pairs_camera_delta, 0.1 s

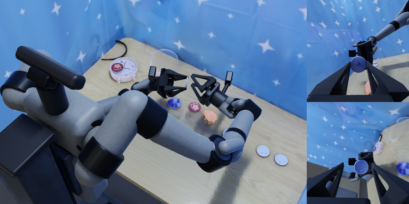R 149 -75 1316, -75 -58 32, 10 38 92, 74. L 114 -71 1331, 87 0 -49, -18 93 -33, 43. Camera 1177, 0 -62 -78

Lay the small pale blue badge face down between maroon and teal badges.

R: position x=-1 y=+0 z=+0 rotation rx=+0.2 ry=-1.1 rz=+0.5 grip=+1 | L: position x=+2 y=-7 z=-4 rotation rx=+0.0 ry=+1.1 rz=-1.4 grip=-43
